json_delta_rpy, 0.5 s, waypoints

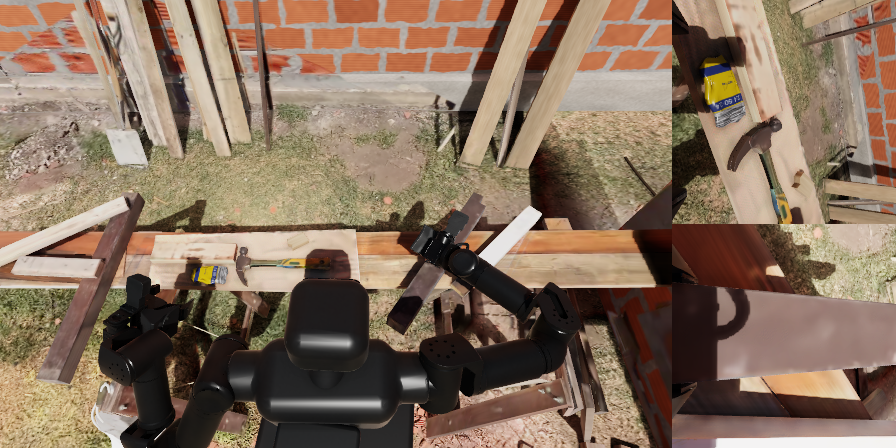R 461 -359 65, 38 -29 -88, -59 -81 2, 64. L 257 442 195, 76 -28 -58, -36 -93 -3, 105. Camera -179 -38 1210, 55 3 -83, 2 -100 -2

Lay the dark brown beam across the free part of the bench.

{"right": {"position": {"x": 7.5, "y": -1.8, "z": 12.9}, "rotation": {"roll": 0.0, "pitch": -1.5, "yaw": -0.4}, "grip": 0.22}}
